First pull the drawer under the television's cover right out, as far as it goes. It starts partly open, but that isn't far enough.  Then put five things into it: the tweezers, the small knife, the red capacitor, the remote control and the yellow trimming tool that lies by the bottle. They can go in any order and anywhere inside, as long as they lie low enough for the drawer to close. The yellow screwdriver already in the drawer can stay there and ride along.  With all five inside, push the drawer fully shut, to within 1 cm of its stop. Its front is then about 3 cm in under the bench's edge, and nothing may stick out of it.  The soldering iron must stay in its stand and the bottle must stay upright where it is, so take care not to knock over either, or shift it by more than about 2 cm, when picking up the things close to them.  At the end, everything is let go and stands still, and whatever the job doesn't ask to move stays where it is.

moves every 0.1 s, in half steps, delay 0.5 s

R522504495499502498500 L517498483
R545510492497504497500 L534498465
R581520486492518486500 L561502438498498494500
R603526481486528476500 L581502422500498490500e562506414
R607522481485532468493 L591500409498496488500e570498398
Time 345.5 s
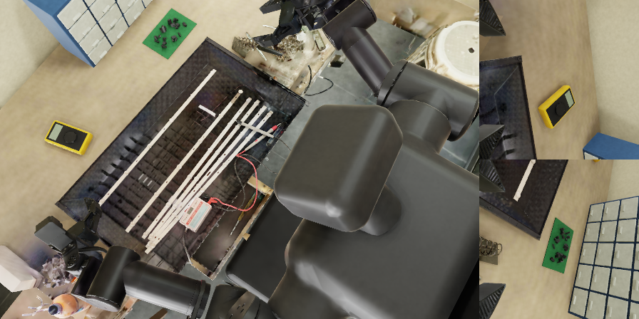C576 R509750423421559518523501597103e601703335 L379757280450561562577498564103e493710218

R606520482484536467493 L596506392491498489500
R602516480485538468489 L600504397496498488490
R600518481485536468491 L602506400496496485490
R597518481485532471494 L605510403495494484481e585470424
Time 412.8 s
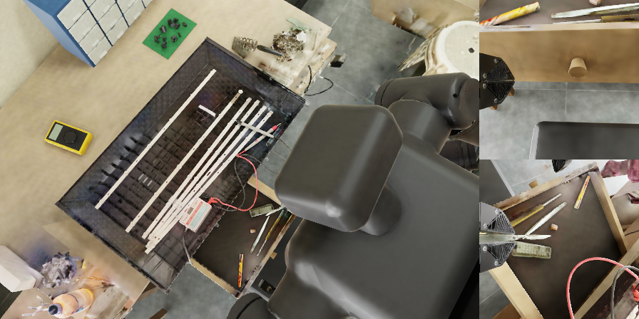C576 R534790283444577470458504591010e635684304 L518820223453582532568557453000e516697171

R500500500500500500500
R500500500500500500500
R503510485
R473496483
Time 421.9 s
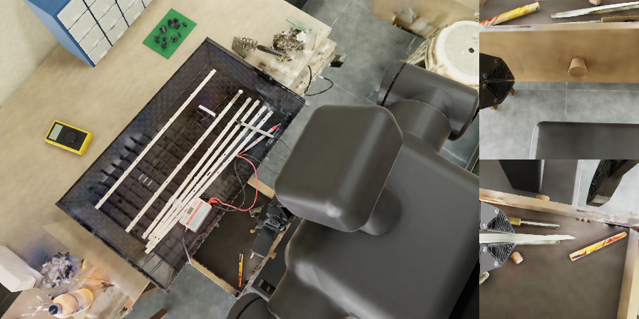C576 R517802264487597480411498545011e594710309 L518820223453582532568557453000e516697171

R470524491
R486514496
R488500497
R488494494
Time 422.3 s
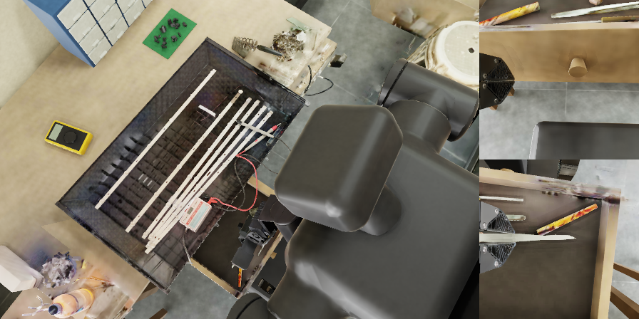C576 R503804257483597482414494550011e583711301 L518820223453582532568557453000e516697171

R489494496
R489494496
R489494496
R489494496
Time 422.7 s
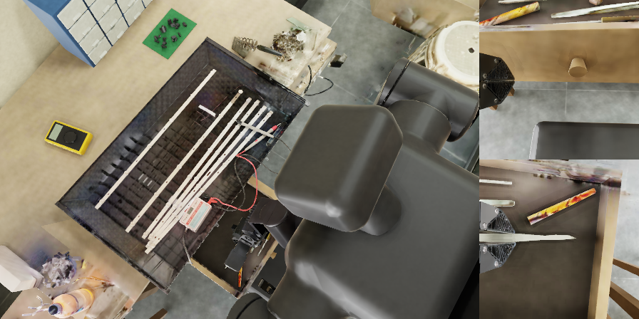C576 R500808257483597483414493550011e578711300 L518820223453582532568557453000e516697171

R489494496
R489494496
R492496496
R496498498
R497498500
R497498500500500500516
R497498500500500500516
R499500498500500500513
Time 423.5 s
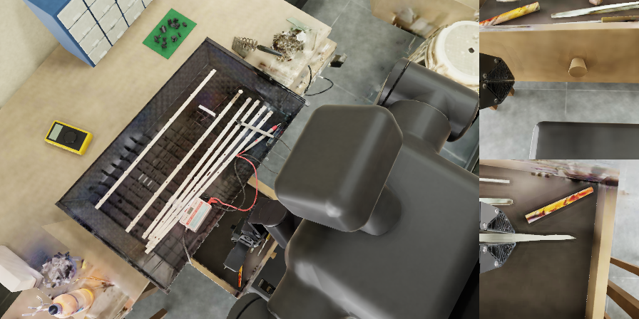C576 R499808256482597483414493550011e578711299 L518820223453582532568557453000e516697171

R500500497500500500506
hold
hold
hold
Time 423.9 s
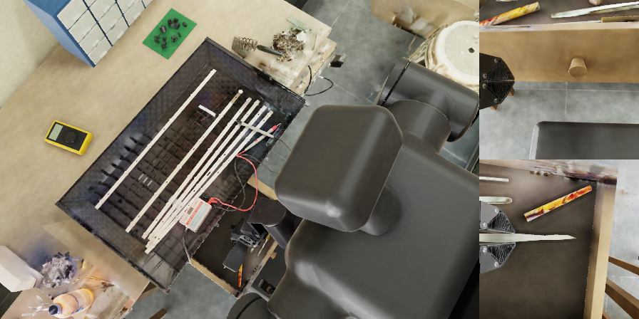C576 R498807256482597483414493550016e577711299 L518820223453582532568557453000e516697171

hold
hold
hold
hold
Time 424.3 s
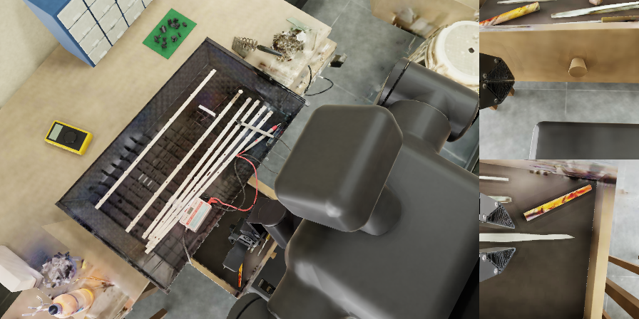C576 R498807256482597483414493550025e578711300 L518820223453582532568557453000e516697171

hold
R508478504
R515456509
R542444515494502505500
R539466510494502505500e546500545 Le499500498
R529494505e514500537 Le499500498
Re489502524 Le499500498
R497498505e488502520 Le499500498
R499500506e489500519 Le499500498
R498500504e489500519 Le499500498
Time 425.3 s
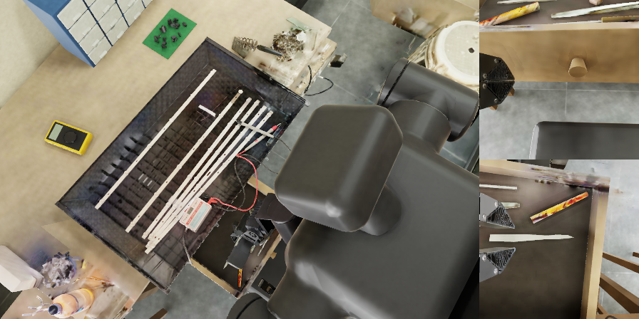C576 R502799258479596481415492552025e582711304 L518820223453582532568557453000e516697171

R531474513494500505500
R567470529483504514500 L486498508
R597482535474508516500 L475498517
R606492543472512513509 L460498527503500503500
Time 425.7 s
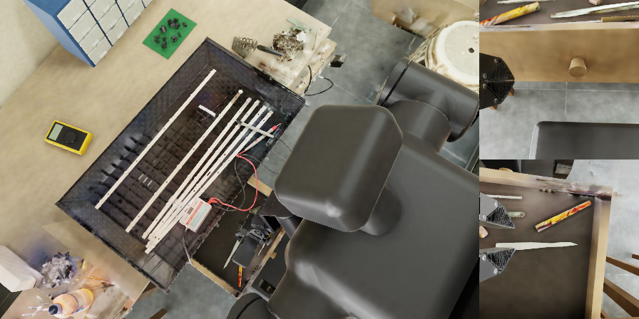C576 R504799258479596480415492552025e584711309 L518820223453582532568557454000e516698171

R602490547472512513509 L453498530505502506500
R606492559473514508519 L437498540510502512500
R612492569478516505515 L417496554513500520500
R610492583488516497522 L408494561514498524500
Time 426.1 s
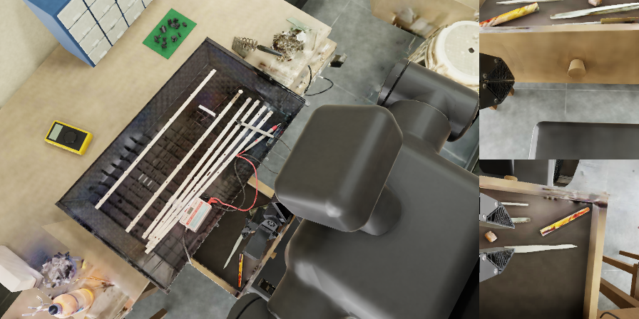C576 R510794261472592473416490554025e594709317 L517820224453582532568557453000e515698171

R611494590494516492516 L406494562517500525500
R597492599506518488514 L411496561516500523500
R593496603513518482507 L413496557513500520500
R578492604521518481500 L414496559512498518500
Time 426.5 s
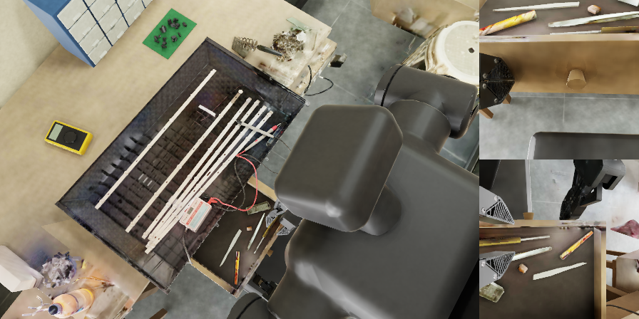C576 R529791269460581457422495563038e619695331 L509820230450579535565561455000e512699173

R573496613527518479500 L414494559511498517500
R559494602523518484500 L414494559508500514500
R546496596517516489500 L414494559508500514500
R535500572508510494500 L412492560509500511500
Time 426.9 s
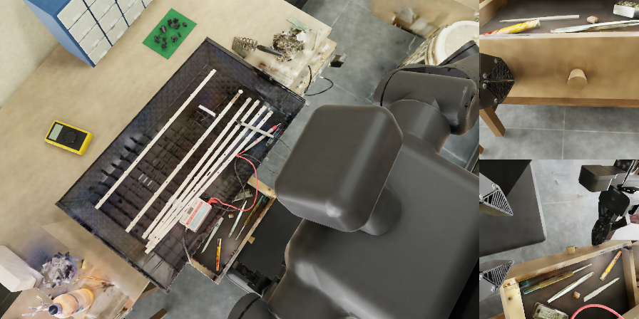C576 R548790288460583462432500573058e630678343 L493820240439567543555574462000e511703179

R522500557503506497500 L412492560508500509500
R513500528 L412492560505500509500
R506500511 L412492560505498509500
L420492554506498508500
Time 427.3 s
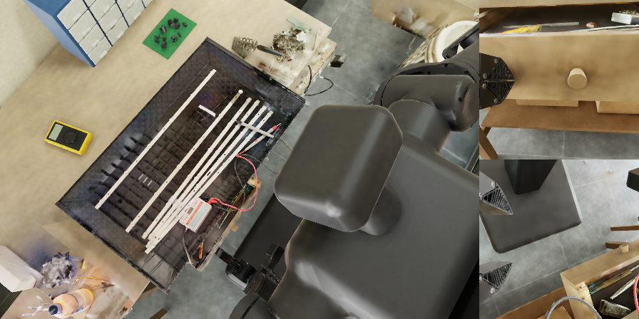C576 R561789309466592481442496582059e633667350 L479820250434559546548581466000e508706186

L428492550506500508500
L449494536
L463494524
L477496516
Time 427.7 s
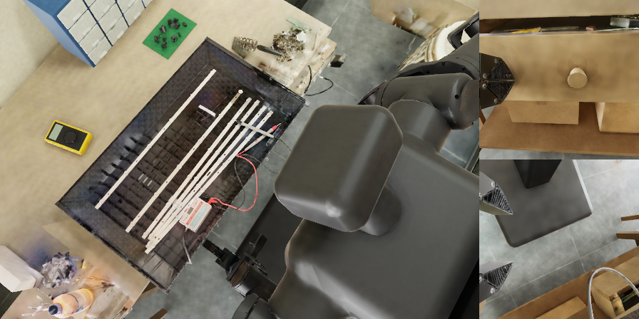C576 R565789318467593484446495584059e633661354 L464820260431554548544584469000e504708193

L480498513
L486498511
L488494510
L489492509
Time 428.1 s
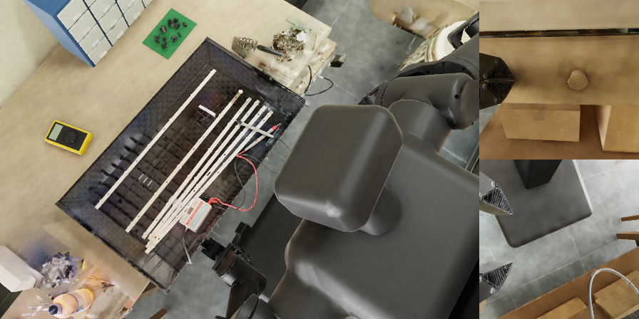C576 R565789318467593484446495584059e633661354 L453819268429550550541587471000e500710200

L489492509
L489492509
L489492509
L489492509
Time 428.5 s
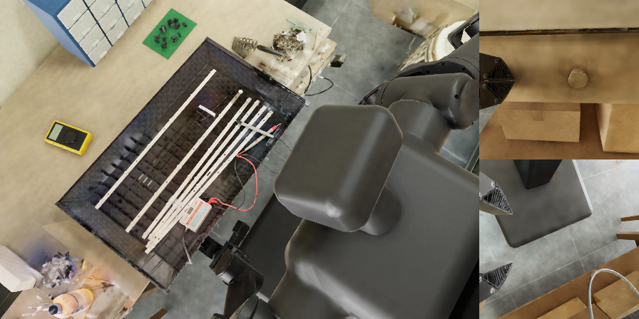C576 R565789318467593484446495584059e633661354 L452820269429551549541586471000e500710201

L489492509
L489492509
L489492509
L489492509
L489492509
L489492509
L506490495
L526488482
L562488456500498500514
L591492432499500498510
L602490429499500498536
L596488428497500497529
L576488447499500496534
L553492460499500498521
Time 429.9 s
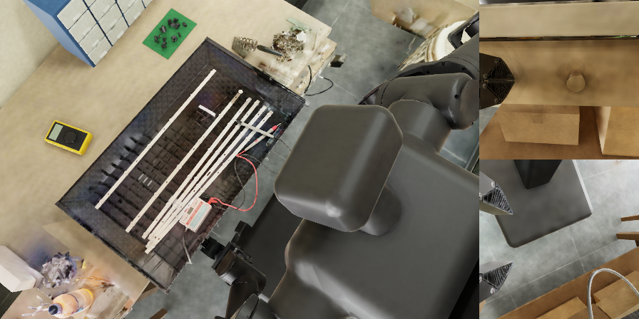C576 R565789318467593484446495584059e633661354 L455818267428549550540587472001e501709198

L525496480500500500512
L511500491
hold
hold
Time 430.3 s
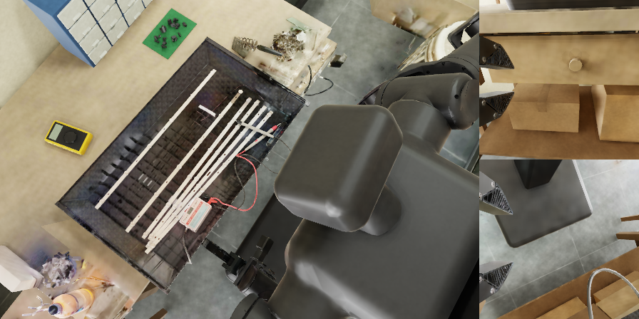C576 R565789318467593484446495584059e633661354 L472815255428549549541587472033e507707188

hold
hold
hold
hold
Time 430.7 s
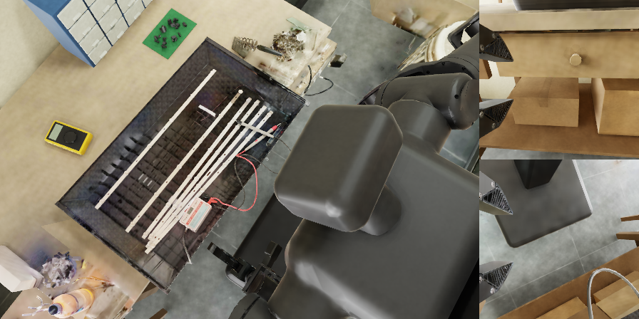C576 R565789318467593484446495584059e633661354 L477814252429550549541587472049e509706185

hold
hold
hold
hold
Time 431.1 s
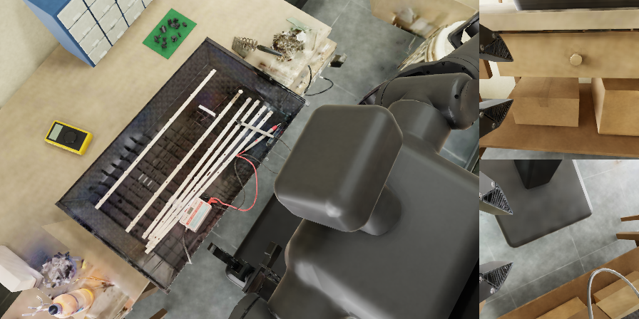C576 R565789318467593484446495584059e633661354 L477814252429550549541587472049e510706185

hold
hold
hold
hold
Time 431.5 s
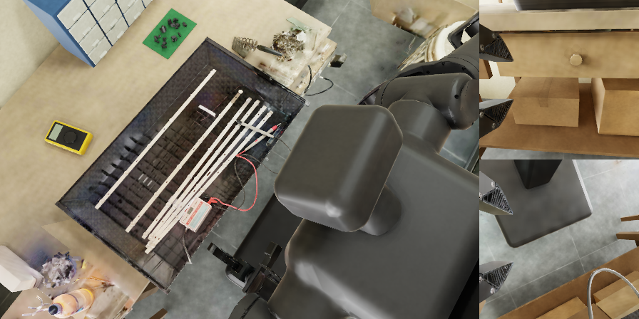C576 R565789318467593484446495584059e633661354 L477814252429550549541587472049e510706185

hold
hold
hold
hold
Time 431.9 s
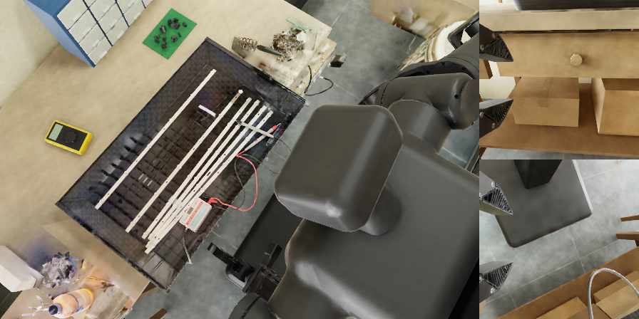C576 R565789318467593484446495584059e633661354 L477814252429550549541587472049e510706185

done
